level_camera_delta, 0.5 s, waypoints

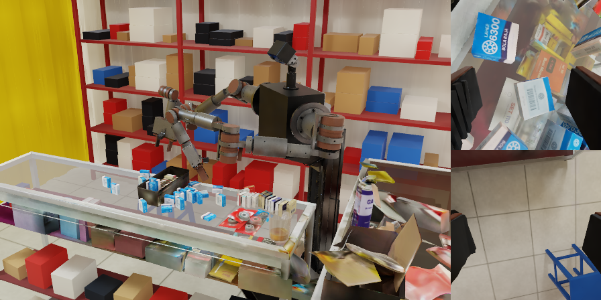R -331 787 2207, -23 97 -10, -84 -14 52, 72. L -86 730 1673, 48 83 -28, 3 -33 -94, 54. Camera 801, 0 34 94, 100 0 0

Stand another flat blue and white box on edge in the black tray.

R499498499 L545510515536508466498
